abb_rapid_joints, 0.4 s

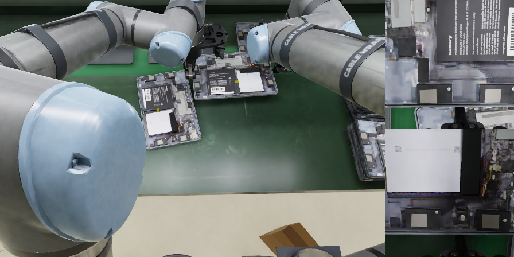R joints -75 -113 -104 -54 90 -79, 592 -286 53, 0 -1 -100, 100 7 0, 0. L joints -107 -119 -93 -58 90 69, 572 -8 55, 0 0 -100, -100 -7 0, 0. Camera 80 -4 747, 41 -2 -91, -2 -100 1
T_ROB_R: MoveAbsJ [-75.1,-112.7,-103.8,-53.8,89.7,-79.3], vmax, fine, tool0;
T_ROB_R: g_MoveTo 0.0;
T_ROB_L: MoveAbsJ [-106.9,-119.5,-93.1,-57.6,90.2,68.6], vmax, fine, tool0;
T_ROB_L: g_MoveTo 0.0;

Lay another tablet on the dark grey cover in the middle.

T_ROB_R: MoveAbsJ [-73.3,-115.8,-98.9,-55.7,89.8,-77.0], vmax, fine, tool0;
T_ROB_L: MoveAbsJ [-104.4,-121.3,-90.2,-58.7,90.2,71.6], vmax, fine, tool0;
T_ROB_L: g_MoveTo 0.2;
